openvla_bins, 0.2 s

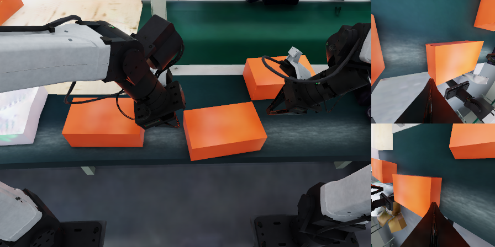R 206 -33 586, -57 33 75, 81 11 57, 0. L -23 -2 546, 38 45 81, 91 -34 -23, 0. Camera 552, 2 -57 -82

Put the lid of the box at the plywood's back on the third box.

129 127 128 127 128 127 0 129 129 128 127 127 129 0
